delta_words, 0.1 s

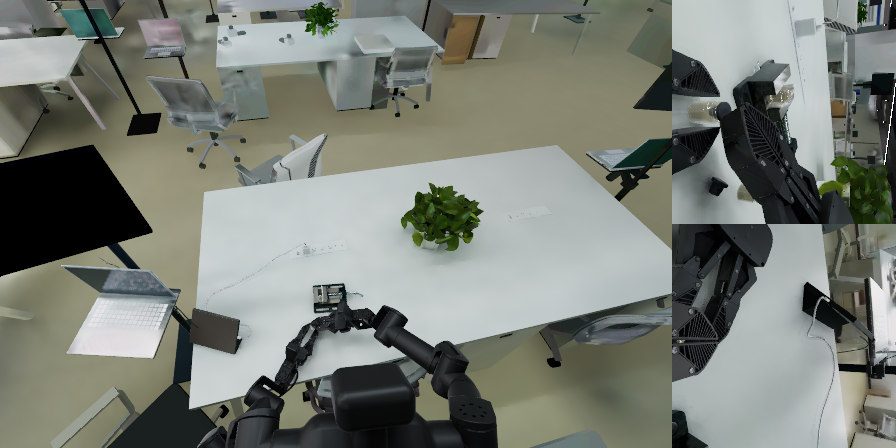R -66 1249 521, -89 45 7, 7 0 100, 3. L -76 1287 514, 40 21 89, 91 0 -41, 30. Camera 1301, 1 76 65, 100 -2 0

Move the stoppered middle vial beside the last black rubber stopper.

R up 2 tipaway 0 close 1 L left 1 up 1 tipaway 0 open 4
